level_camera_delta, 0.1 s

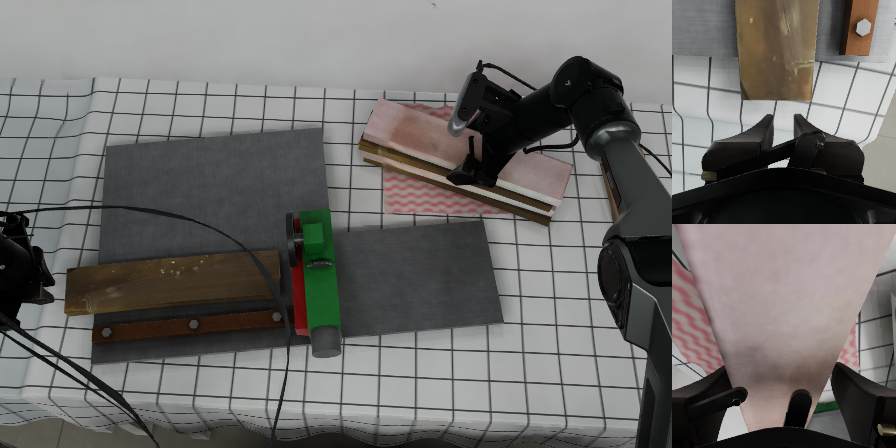R 165 817 500, -47 87 16, -36 -2 -93, 78. L -400 811 297, 10 100 0, 12 -1 -99, 16. Camera 876, -2 90 43, 100 2 0

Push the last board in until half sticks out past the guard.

R497462497505500500499 L500500500500500500500
